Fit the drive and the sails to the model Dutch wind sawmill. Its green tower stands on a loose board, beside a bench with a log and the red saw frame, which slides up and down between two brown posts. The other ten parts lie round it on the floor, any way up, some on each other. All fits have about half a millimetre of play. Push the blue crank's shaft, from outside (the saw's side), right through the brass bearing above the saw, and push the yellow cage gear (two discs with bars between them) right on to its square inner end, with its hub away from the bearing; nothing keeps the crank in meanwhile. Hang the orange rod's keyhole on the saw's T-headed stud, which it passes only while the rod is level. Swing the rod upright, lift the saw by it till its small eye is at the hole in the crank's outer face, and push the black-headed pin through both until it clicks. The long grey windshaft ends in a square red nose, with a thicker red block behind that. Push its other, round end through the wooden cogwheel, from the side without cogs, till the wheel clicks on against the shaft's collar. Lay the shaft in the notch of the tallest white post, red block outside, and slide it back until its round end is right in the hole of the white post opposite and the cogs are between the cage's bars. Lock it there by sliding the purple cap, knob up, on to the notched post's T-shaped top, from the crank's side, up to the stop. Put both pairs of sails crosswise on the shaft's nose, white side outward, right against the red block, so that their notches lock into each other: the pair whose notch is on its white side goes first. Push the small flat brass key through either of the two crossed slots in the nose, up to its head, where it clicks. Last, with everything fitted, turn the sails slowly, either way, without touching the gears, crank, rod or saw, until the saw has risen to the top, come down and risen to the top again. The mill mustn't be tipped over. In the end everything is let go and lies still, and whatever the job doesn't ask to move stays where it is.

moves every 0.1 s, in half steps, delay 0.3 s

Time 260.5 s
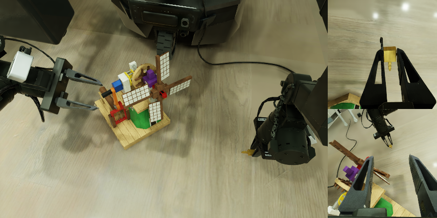C555 R468591321598508481479540411044 L560646319488599500492499400015

L480476509498534515490
L478476510498534515490
L480478511499532513490
L480478511499534513490
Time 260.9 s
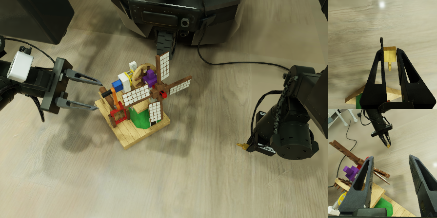C555 R468591321598508481479540411044 L555642320478598502467495406015

L478476510498534515490
L478476510500532515490
L478476510499534513490
L477478508497534513490
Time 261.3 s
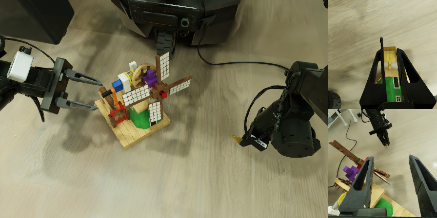C555 R468591321598508481479540411044 L550637323469595509443489419015

L477478506498534515490
L477478506498534515490
L479476505498532515490
L477476506498532515490
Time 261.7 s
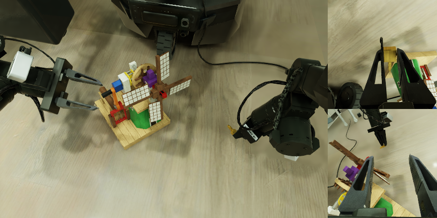C555 R468591321598508481479540411044 L546633326463591517425482436015

L477478506497534513490
L477478506498534515490
L477478506498534515490
L477478506498534515490
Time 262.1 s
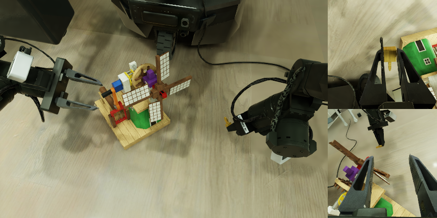C555 R468591321598508481479540411044 L542629328460588525415474454015

L476478504498532515490
L478478503497532513490
L479480505494532516490
L478480503492530518490
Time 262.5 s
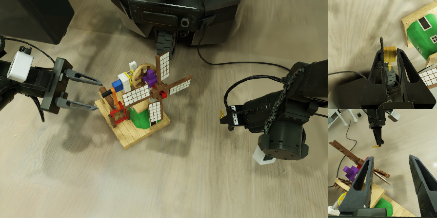C555 R468591321598508481479540411044 L537625330457584534410463477015

L480482503489524521490
L480482501485522524490
L482484502484520527490
L485484506486520526490
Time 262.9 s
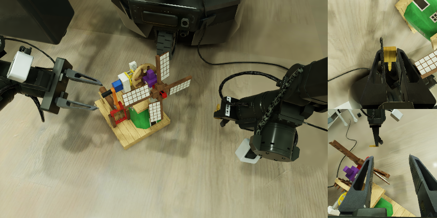C555 R468591321598508481479540411044 L533621331455580539413451499015

L487486505486520526490
L486486503484518527490
L486486503484518525490
L487486505485520524490
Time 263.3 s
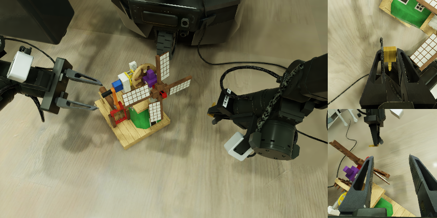C555 R468591321598508481479540411044 L528618331445574538426435519015

L486486503486520526490
L486486503484518527490
L486488503484518525490
L486488503485520524490
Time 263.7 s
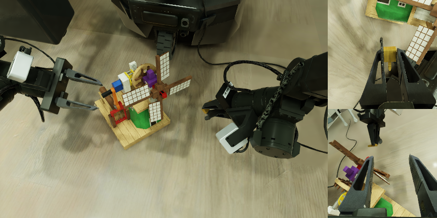C555 R468591321598508481479540411044 L524615332436567539445425537015

L486488503486520526490
L484486504486520526490
L484486504486520526490
L482486502486520526490
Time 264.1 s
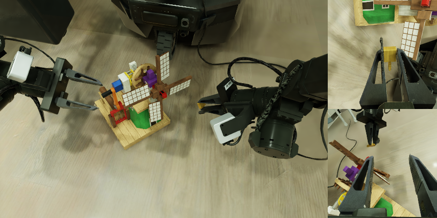C555 R468591321598508481479540411044 L521612333430557542469422555015

L484488502486518526490
L483486504484518527490
L484486504484520527490
L483484504486520526490
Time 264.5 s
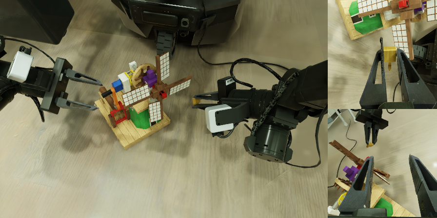C555 R468591321598508481479540411044 L518609334426549546491425565015

L482486502486520526490
L482486502486520528490
L482486502486520526490
L484486502486520526490
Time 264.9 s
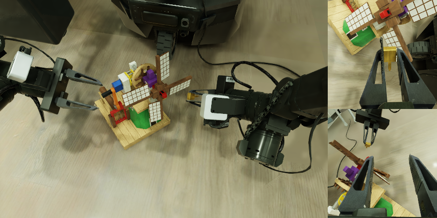C555 R468591321598508481479540411044 L515606335425541552516434574015

L484486502486520526490
L482488502486520526490
L482486502486520526490
L482486502486520526490
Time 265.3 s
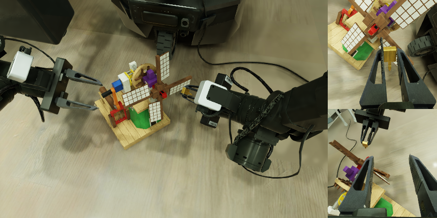C555 R468591321598508481479540411044 L511603336426531560542450576015

L484488502486520526490
L484488502486520526490
L484488504484520527490
L482486502484520527490
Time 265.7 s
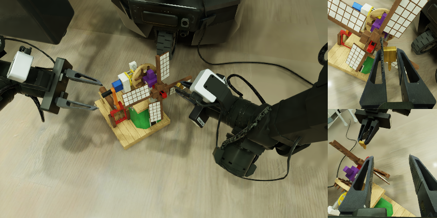C555 R468591321598508481479540411044 L508600336430524567559467574015

L482486502486520526490
L482486502486520526490
L485490506487518522490
L487492505490514517490
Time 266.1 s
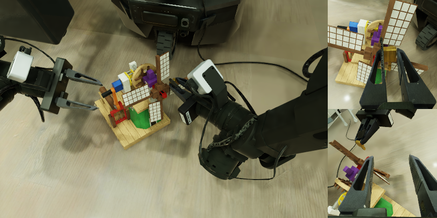C555 R468591321598508481479540411044 L504597337437518575575491565015

L491494504493510512490
L491498506496506507490
L492500508
L494500510499502502490
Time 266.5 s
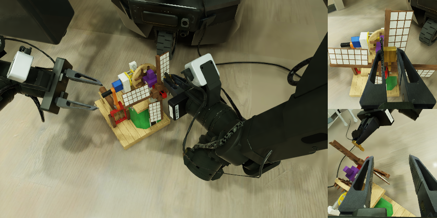C555 R468591321598508481479540411044 L502595338442517579581504559015

L496500507499502502490
L496502507
L496504509
L498504509
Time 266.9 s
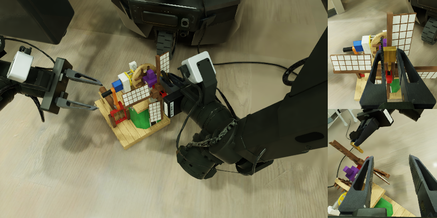C555 R468591321598508481479540411044 L500595339442517580582507557015

L498504509
L498504507
L500506506
L501508504
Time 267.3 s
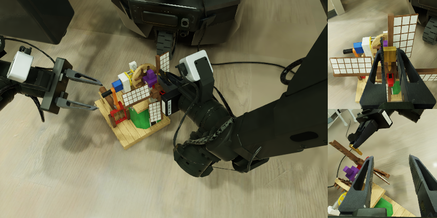C555 R468591321598508481479540411044 L499596340442517580582508557015

L501508504
L500508502
L502508500
L502510500
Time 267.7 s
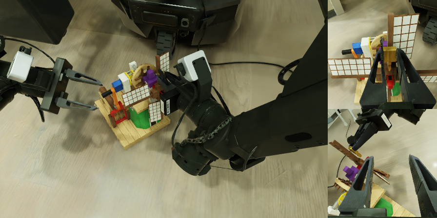C555 R468591321598508481479540411044 L499597341443516580582507557015

L502512500
L502512501
L502512501
L502512501
